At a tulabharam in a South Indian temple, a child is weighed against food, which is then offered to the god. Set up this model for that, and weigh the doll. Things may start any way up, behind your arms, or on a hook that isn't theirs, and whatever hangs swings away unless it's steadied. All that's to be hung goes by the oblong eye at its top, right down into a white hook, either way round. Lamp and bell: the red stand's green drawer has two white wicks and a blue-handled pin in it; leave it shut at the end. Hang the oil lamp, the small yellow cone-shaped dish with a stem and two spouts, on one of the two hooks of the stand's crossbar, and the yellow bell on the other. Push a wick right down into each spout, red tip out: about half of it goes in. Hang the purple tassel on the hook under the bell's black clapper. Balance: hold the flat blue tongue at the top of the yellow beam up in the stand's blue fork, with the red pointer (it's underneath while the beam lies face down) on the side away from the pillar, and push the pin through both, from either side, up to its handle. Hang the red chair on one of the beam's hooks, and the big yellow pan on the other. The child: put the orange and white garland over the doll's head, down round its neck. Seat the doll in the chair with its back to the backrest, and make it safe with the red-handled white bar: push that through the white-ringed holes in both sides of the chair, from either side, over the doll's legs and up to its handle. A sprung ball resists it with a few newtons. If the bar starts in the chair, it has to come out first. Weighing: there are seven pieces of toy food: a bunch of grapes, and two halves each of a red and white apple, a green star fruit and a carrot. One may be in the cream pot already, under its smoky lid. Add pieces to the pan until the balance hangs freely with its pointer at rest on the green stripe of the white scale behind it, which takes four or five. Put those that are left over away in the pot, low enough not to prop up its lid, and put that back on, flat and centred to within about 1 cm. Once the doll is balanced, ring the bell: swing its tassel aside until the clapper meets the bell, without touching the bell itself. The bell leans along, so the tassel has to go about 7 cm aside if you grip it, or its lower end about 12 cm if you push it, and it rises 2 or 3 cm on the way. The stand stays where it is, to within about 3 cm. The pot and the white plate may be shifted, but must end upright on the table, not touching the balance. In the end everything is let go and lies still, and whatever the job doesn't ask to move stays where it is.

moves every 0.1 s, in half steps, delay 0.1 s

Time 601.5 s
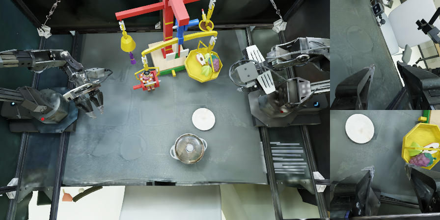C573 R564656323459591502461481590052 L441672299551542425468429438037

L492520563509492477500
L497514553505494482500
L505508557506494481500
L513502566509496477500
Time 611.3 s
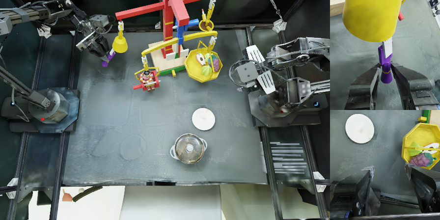C573 R564656323459591502461481590052 L444679360556564448470457415014

L538524513509498470490
L543528510509498467490
L544526508508498466490
L546524507508498466490
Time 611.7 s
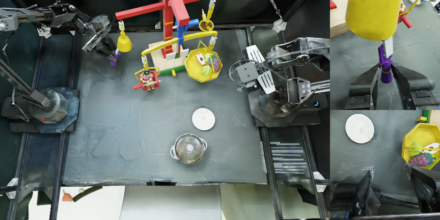C573 R564656323459591502461481590052 L452682363568555452462470412014

L546520507507498464490
L546518507508498463490
L542514501506500467490
L532512497505500475490
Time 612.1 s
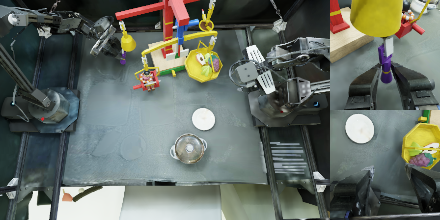C573 R564656323459591502461481590052 L460685367580542456458486410014

L527508494504500481490
L524504493502502482490
L522504493501502484490
L519504492501502484490
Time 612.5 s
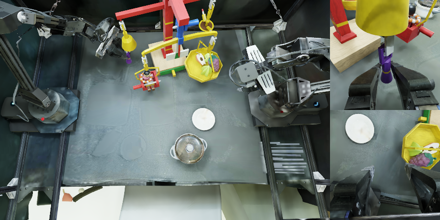C573 R564656323459591502461481590052 L464686368584534458457493410014

L514502493502502489490
L514500493502502489490
L515500494504502488490
L517500496504502488490
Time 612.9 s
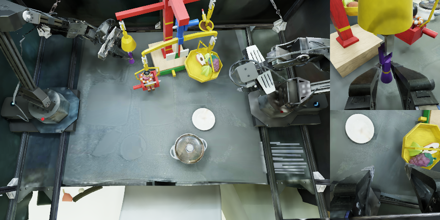C573 R564656323459591502461481590052 L466687369587528459457499410014

L512500492502502492490
L506500491
L504500492
L503500491
